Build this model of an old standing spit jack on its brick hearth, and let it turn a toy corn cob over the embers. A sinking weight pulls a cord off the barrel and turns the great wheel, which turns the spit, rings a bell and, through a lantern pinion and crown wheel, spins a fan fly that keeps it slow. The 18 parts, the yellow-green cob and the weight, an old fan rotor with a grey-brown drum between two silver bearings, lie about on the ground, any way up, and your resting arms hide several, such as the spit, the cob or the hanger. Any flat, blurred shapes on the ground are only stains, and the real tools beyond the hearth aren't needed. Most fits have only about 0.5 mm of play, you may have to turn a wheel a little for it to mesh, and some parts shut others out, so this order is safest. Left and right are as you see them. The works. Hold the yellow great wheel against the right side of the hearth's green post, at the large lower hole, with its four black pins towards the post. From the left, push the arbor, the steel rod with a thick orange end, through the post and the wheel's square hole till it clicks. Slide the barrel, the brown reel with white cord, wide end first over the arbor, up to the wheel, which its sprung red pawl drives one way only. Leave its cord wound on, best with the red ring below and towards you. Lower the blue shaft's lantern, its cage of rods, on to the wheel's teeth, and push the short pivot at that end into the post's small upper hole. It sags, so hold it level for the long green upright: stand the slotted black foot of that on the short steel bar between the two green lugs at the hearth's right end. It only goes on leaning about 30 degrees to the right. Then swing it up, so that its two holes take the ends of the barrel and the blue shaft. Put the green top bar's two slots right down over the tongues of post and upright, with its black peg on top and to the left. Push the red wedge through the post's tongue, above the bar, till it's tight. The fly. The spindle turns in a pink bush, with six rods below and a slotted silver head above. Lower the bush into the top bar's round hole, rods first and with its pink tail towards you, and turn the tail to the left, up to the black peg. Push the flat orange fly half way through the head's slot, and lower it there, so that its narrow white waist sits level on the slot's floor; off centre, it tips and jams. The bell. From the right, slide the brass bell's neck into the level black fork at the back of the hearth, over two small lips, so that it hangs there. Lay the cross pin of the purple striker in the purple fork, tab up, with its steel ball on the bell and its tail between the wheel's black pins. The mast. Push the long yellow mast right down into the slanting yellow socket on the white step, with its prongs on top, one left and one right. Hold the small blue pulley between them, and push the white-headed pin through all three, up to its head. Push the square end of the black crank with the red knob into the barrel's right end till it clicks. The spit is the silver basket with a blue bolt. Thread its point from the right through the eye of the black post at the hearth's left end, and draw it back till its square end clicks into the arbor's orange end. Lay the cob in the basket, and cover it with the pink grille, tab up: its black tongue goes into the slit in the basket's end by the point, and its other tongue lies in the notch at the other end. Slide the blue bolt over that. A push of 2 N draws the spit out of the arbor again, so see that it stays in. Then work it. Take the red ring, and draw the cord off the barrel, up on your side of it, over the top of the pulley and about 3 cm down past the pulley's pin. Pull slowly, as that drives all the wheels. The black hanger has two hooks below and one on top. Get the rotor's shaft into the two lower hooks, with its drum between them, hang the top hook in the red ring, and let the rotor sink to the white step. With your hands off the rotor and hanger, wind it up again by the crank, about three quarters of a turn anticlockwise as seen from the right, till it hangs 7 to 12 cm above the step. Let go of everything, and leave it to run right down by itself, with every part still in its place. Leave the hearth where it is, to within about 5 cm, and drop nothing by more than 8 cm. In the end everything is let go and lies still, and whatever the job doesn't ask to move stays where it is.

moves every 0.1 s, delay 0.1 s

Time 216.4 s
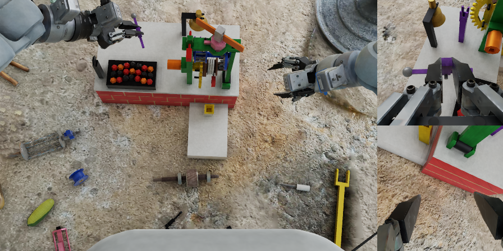C575 R556760342448584516468464587063e631659255 L481732367569568525525511404012e390642276

R514510471501490493500 L532500502502512501490e522510518
R515510470501488493500 L531506501501512502490e525513519
R515511469500488494500 L533505502501511501490
R515511468499489494500 L530506502501509501490
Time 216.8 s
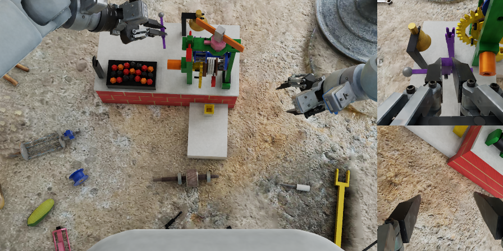C575 R564765330455589509450467580063e634656250 L496734366571569513505513401012e401646285

R516511467498489494500 L528506502501508501490
R516511466498489494500 L529506501501508501490
R516511466498489494500 L526504502501505501490
R516511465498489495500 L522501503
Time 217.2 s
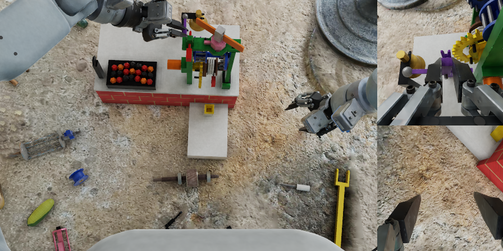C575 R571769317462593501435473571063e637653247 L508735366572569507496514401012e409648291

R515511465498489495500 L519500503
R509507478498493497500 L512500502
R508507478498493498500 L504500502
R513509473498491496500 L499500502
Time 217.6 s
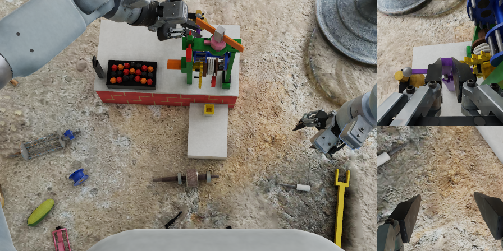C575 R576772309467594496427477565063e638652245 L512735366572569507496515401012e412648293

R517511465497490495500 L499500502
R508506477497494498500
R508506477497494498500
R513508472497491497500
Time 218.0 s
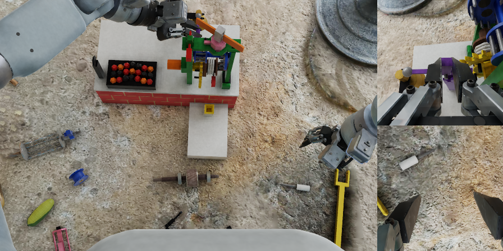C575 R582775298473596488418484555063e639650243 L512736367572569507496515401012e412648293

R516511464496490496500
R508507477497494498500
R507506477497494498500
R512508472496492497500
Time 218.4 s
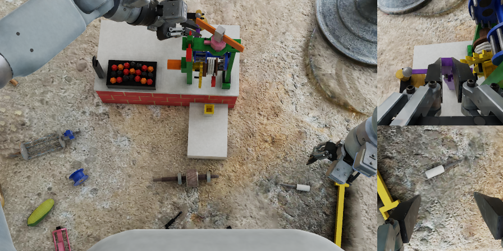C575 R588779288479596482412490547063e640649241 L512735367571570508496515401012e413648293

R515510464495491497500
R509506477497495499500
R508506477497495499500
R512507471496493498500
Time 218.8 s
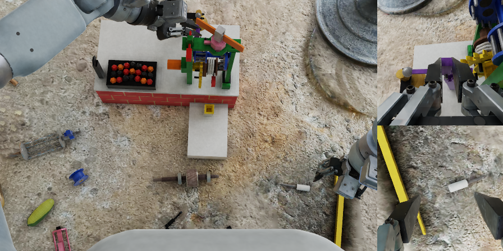C575 R592781280483596477409494540063e641648240 L512735367571570508496515401012e413648293

R514509463494492498500e502495501
R508506476496495499500e501495504
R510505479496495498500
R514507475496493498500
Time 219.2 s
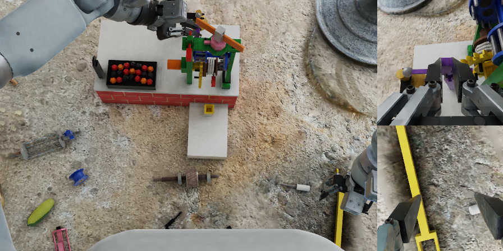C575 R596784269488594469405498532063e641647240 L512735367571570508496515401012e413648293

R516509469495492497500
R510506476496495498500
R508505480497496499500
R508505482497496499500
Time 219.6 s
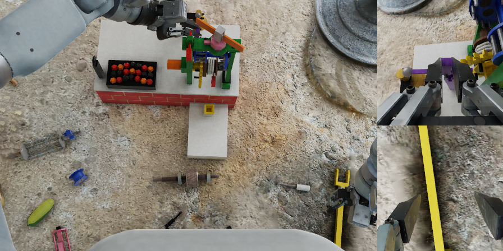C575 R602787259494593463403503523063e641647240 L512735367571570508496515401012e413648293

R508504481496497499500e500496506
R507504485497497499500e500495508
R506503491499497499500
R504502494
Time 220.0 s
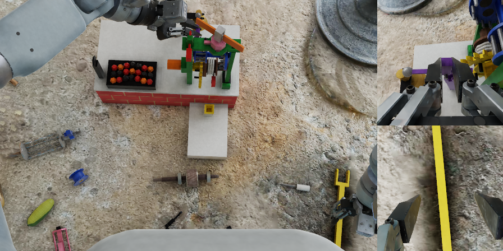C575 R604788254497591460402505519063e641647241 L512735367571570508496515401012e413648293

R503502494499499499500
R503502493
R502502491499498500500e500497507
R503502491499498500500e500495508
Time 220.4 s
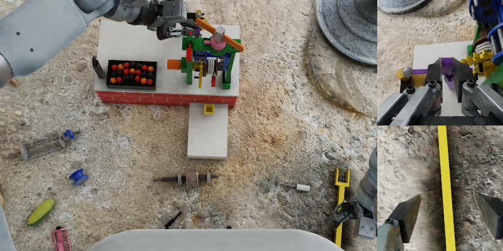C575 R605789251498591459402505518063e641646242 L512735367571570508496515401012e413648293

R503501496
hold
hold
hold
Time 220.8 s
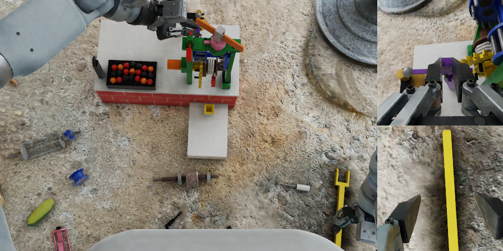C575 R606789250498591458402506517063e641645243 L512735367571570508496515401012e413648293

hold
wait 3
L500503500492501500490
L500506501485501501490
L499506506490499501490
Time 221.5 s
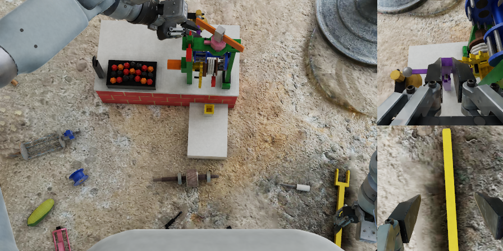C575 R606789250498591458402506517063e641645243 L513736366571570498494503400012e417649295

L496507507497498501490
L497507501
L500507498
L500507498
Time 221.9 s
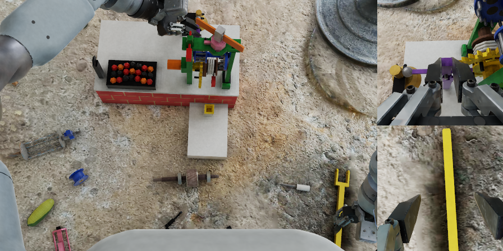C575 R606789250498591458402506517063e641645243 L512738368571570498496501400012e422650296

L500508498
L499508499
L499510499
L500500500
